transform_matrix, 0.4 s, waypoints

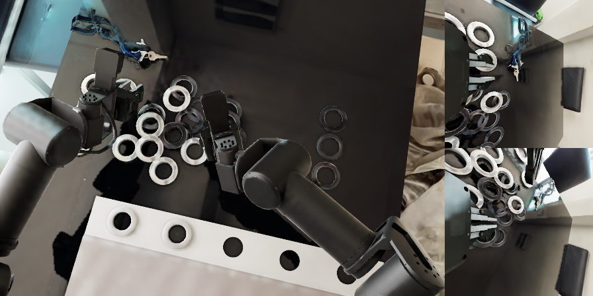R 475 88 43, 58 32 -75, 48 -88 1, 10. L 512 291 53, 65 -7 -75, -10 -100 1, 24. Camera 185 3 968, 25 6 -97, 22 -98 0
right matrix: 0.653 0.483 0.584 0.475 0.366 -0.876 0.315 0.088 0.663 0.008 -0.748 0.043; gripper: 0.010
left matrix: 0.750 -0.099 0.654 0.512 -0.067 -0.995 -0.074 0.291 0.658 0.011 -0.753 0.053; gripper: 0.024

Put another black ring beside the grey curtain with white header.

right matrix: 0.693 0.351 0.630 0.432 0.260 -0.937 0.235 0.004 0.672 0.001 -0.740 0.123; gripper: 0.000
left matrix: 0.734 -0.134 0.666 0.517 -0.099 -0.991 -0.090 0.297 0.672 0.000 -0.741 0.138; gripper: 0.030
